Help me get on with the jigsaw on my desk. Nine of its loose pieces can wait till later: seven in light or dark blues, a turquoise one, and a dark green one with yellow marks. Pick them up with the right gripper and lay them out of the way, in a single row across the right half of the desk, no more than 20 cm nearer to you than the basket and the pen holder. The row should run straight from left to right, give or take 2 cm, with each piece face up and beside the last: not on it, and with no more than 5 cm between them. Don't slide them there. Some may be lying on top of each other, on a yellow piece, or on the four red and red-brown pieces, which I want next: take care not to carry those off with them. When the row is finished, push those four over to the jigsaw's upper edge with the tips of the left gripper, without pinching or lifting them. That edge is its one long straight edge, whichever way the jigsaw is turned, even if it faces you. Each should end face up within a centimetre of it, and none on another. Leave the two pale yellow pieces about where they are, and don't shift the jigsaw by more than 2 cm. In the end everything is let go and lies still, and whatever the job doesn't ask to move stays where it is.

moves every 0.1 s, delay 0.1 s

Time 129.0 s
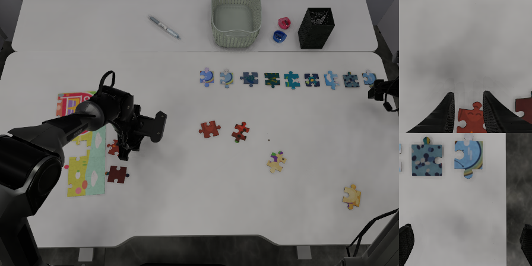C564 R633697375500593537600500500099 L462705340506600503489503401024

L585484525509460490500
L586487525509459488500
L585488523508459487500
L584489523507459486500
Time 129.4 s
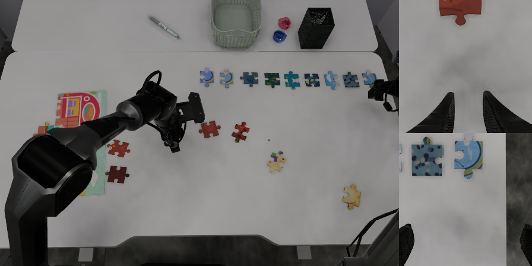C564 R633697375500593537600500500099 L484703346510599513526510404024

L584490523507459484500
L584491523507460483500
L578493520506463483500
L573494519505466483500
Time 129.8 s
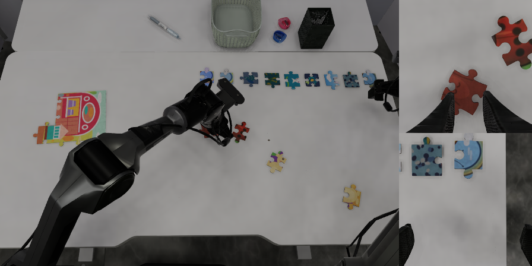C564 R633697375500593537600500500099 L511703354515595527566511426024

L558497514504473485500
L546499509503478487500
L530500505503487491500
L521500502503493493500
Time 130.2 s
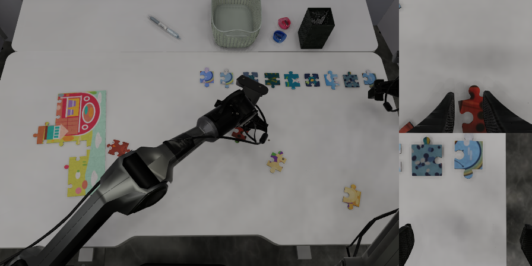C564 R633697375500593537600500500099 L531706359518591537588502452024

L508499502502497497500
L500498504501499499500
L501493504
L502490504
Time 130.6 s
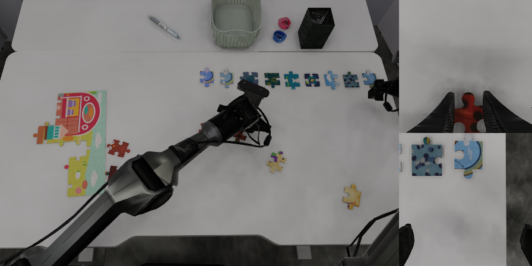C564 R633697375500593537600500500099 L533711360517591538590501457024

L504489503502500498500
L505488502502500497500
L505488501502500498500
L505488500502500498500
